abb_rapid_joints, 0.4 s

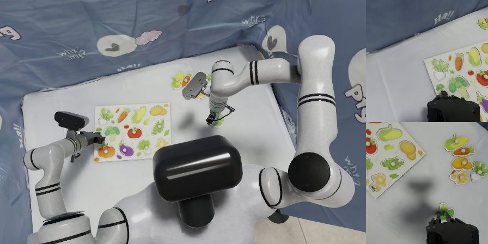R joints 67 79 -155 -93 -98 -71 212, 266 -164 50, -6 -5 -100, 63 -78 0, 21. L joints 0 -107 84 99 139 80 -151, 322 287 14, 36 -20 -91, -50 -87 0, 0. Camera 39 17 950, 26 -7 -96, -24 -97 0
T_ROB_R: MoveAbsJ [66.8,79.4,-154.8,-93.3,-97.7,-70.9,212.1], vmax, fine, tool0;
T_ROB_R: g_MoveTo 21.4;
T_ROB_L: MoveAbsJ [-0.1,-106.5,84.1,99.5,138.7,79.8,-150.9], vmax, fine, tool0;
T_ROB_L: g_MoveTo 0.3;

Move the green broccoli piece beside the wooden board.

T_ROB_R: MoveAbsJ [65.9,78.3,-155.0,-92.4,-97.0,-71.1,209.1], vmax, fine, tool0;
T_ROB_R: g_MoveTo 22.3;
T_ROB_L: MoveAbsJ [-0.2,-106.5,84.2,99.1,138.7,80.0,-151.0], vmax, fine, tool0;
T_ROB_L: g_MoveTo 2.7;
